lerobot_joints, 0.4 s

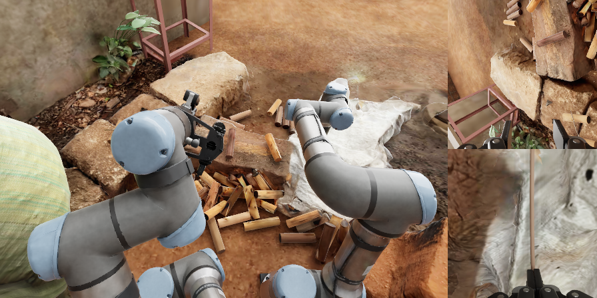R joints -97 -110 -90 -85 94 -9, 524 -389 162, -26 9 -96, 1 -100 -9, 4. L joints -68 -46 -95 -86 69 130, 316 91 628, 73 -10 -68, -59 40 -70, 46. Camera -103 31 1100, 57 -4 -82, -3 -100 3
{"right_j1.pos": -96.5, "right_j2.pos": -110.2, "right_j3.pos": -89.8, "right_j4.pos": -85.3, "right_j5.pos": 93.5, "right_j6.pos": -8.9, "right_grip.pos": 4, "left_j1.pos": -68.0, "left_j2.pos": -45.6, "left_j3.pos": -94.7, "left_j4.pos": -86.2, "left_j5.pos": 69.0, "left_j6.pos": 129.6, "left_grip.pos": 53}

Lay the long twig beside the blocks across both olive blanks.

{"right_j1.pos": -96.5, "right_j2.pos": -108.8, "right_j3.pos": -86.0, "right_j4.pos": -90.4, "right_j5.pos": 93.5, "right_j6.pos": -8.9, "right_grip.pos": 0, "left_j1.pos": -68.0, "left_j2.pos": -45.6, "left_j3.pos": -94.7, "left_j4.pos": -86.2, "left_j5.pos": 69.0, "left_j6.pos": 129.6, "left_grip.pos": 53}
